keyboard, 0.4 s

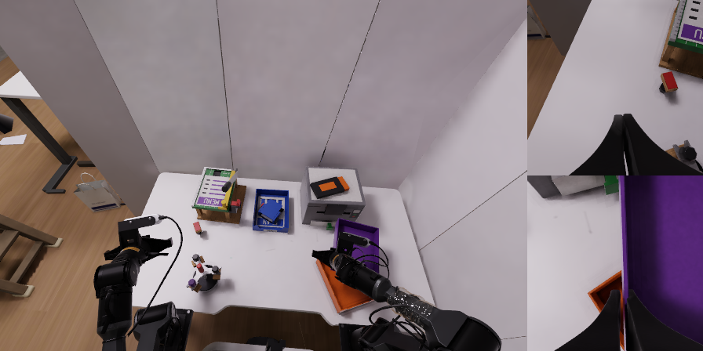R 254 840 314, 11 87 49, 96 2 -27, 3. L -326 691 305, -17 71 68, 97 1 23, 0. Camera 972, 1 79 62, 100 -2 0

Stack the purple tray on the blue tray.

R> a115 r6 w3 q9 x3
